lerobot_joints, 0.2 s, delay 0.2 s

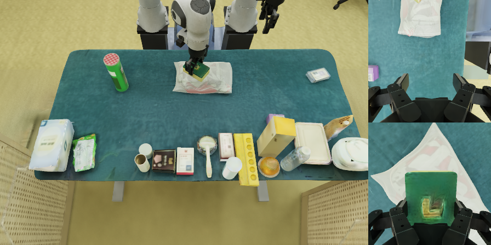R joints 13 7 18 -148 -5 154 118, 382 -17 90, 0 0 -100, -78 62 0, 65. L joints -1 -39 1 -154 -1 116 44, 341 243 303, 1 -3 -100, -100 -2 -1, 72. Camera 1109 -68 957, -45 0 -89, 0 100 0
{"right_j1.pos": 13.0, "right_j2.pos": 6.7, "right_j3.pos": 17.8, "right_j4.pos": -147.5, "right_j5.pos": -4.9, "right_j6.pos": 153.8, "right_j7.pos": 118.3, "right_grip.pos": 77, "left_j1.pos": -0.7, "left_j2.pos": -38.7, "left_j3.pos": 0.6, "left_j4.pos": -154.0, "left_j5.pos": -1.5, "left_j6.pos": 116.2, "left_j7.pos": 44.4, "left_grip.pos": 84}

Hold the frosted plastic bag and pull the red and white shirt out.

{"right_j1.pos": 12.6, "right_j2.pos": 1.4, "right_j3.pos": 18.5, "right_j4.pos": -147.0, "right_j5.pos": -0.8, "right_j6.pos": 148.1, "right_j7.pos": 114.0, "right_grip.pos": 100, "left_j1.pos": -2.1, "left_j2.pos": -32.1, "left_j3.pos": 1.8, "left_j4.pos": -155.8, "left_j5.pos": -4.0, "left_j6.pos": 124.4, "left_j7.pos": 46.4, "left_grip.pos": 49}
